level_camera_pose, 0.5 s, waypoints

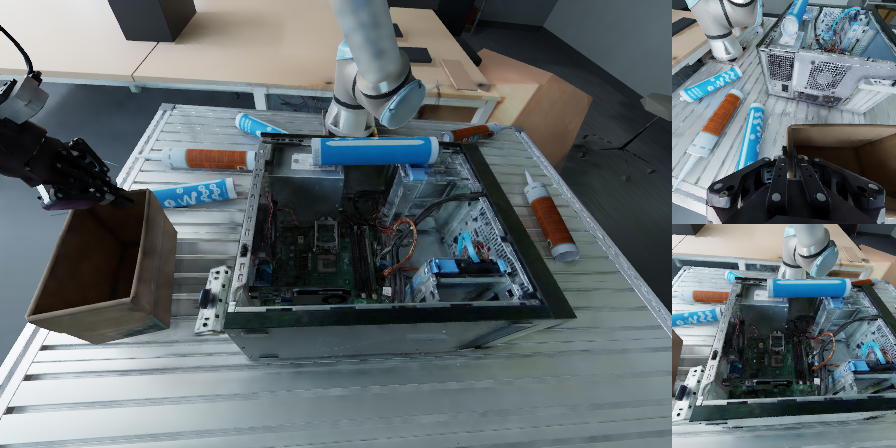R -315 354 293, 48 86 15, 30 0 -96, 8. Camera 486, 8 80 60, 100 -10 0
R421589323548586515530500404008

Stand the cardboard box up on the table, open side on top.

R421591324549586515529500404035
